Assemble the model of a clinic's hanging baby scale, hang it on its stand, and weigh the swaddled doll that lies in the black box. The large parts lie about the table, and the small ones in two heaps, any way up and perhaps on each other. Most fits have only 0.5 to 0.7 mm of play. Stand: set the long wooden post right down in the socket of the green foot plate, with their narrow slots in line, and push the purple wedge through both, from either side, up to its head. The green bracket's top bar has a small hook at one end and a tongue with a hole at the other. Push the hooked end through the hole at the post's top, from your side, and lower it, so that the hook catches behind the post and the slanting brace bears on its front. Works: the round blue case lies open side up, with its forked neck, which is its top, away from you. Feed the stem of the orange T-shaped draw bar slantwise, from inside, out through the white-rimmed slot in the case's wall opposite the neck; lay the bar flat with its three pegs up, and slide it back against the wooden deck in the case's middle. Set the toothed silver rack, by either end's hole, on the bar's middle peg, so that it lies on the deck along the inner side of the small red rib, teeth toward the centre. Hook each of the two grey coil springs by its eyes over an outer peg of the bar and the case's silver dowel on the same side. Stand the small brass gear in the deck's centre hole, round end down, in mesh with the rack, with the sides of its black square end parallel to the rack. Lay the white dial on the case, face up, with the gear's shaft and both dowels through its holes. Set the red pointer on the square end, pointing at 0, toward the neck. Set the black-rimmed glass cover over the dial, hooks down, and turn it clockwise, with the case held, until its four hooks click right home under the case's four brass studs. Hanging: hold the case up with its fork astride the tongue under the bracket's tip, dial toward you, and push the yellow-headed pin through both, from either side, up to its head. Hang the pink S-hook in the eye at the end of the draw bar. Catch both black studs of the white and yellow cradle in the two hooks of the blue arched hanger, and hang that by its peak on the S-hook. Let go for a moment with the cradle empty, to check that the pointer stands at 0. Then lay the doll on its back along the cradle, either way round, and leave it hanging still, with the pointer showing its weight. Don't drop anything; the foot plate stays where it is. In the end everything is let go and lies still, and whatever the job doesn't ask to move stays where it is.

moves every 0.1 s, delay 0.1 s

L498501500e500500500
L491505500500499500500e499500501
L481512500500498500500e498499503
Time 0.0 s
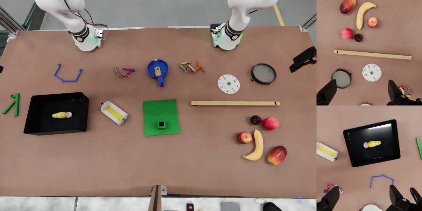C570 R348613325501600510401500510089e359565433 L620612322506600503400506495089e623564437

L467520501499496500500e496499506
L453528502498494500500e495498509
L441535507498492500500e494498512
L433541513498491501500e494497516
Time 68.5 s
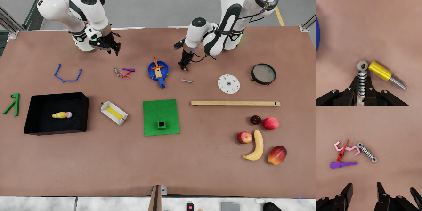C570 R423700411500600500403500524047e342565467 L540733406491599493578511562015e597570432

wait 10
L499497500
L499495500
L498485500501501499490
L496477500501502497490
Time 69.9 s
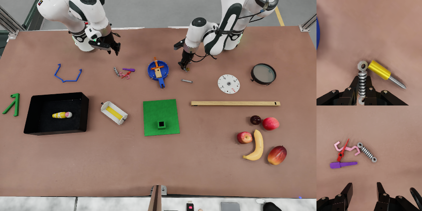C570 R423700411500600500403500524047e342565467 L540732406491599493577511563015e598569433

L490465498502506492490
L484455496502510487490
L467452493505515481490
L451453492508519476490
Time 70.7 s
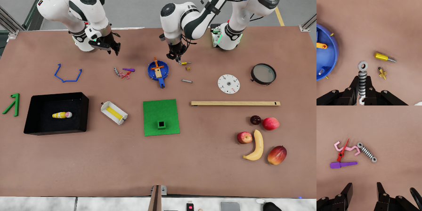C570 R423700411500600500403500524047e342565467 L526707405525597501588477540015e598569438

L444544488516515477490
L452545486514514479490
L456543485511512482490
L468538486507508487490
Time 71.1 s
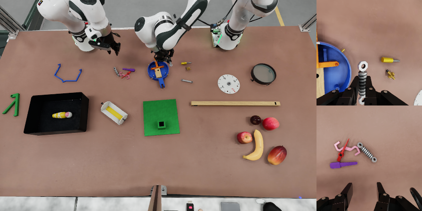C570 R423700411500600500403500524047e342565467 L513713406545589511586454522015e579584423

L479530486503505491490
L488520486501503495490
L493512486499503497490
L496507486498503498490
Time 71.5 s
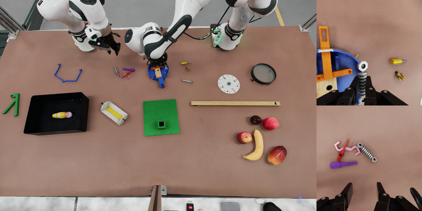C570 R423700411500600500403500524047e342565467 L507721405551585514583447516015e569596418

L498507487498502498490
L499508488498502497490
L499508489498502497490
L498509491499502498490
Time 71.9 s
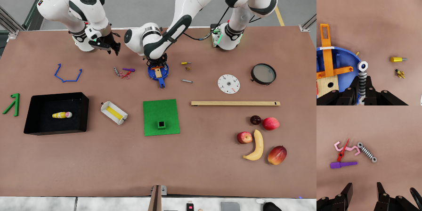C570 R423700411500600500403500524047e342565467 L507720404552584513583447516015e569597418

L497509495
L497508498
L498504499
hold
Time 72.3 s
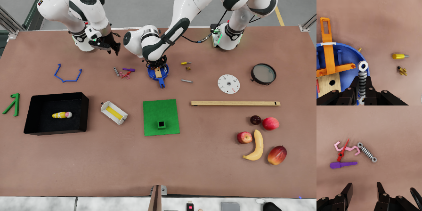C570 R423700411500600500403500524047e342565467 L506723402553584512582445515015e567599417

L500497500
L501496500
L501497500
L502497501
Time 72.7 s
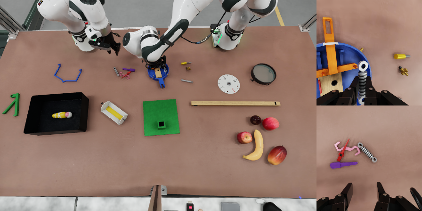C570 R423700411500600500403500524047e342565467 L506723402553584512582445515015e567600417

L502497501
L502497501
L502497501
L502498501
L502498501
L503499501
L503499501
L503500501
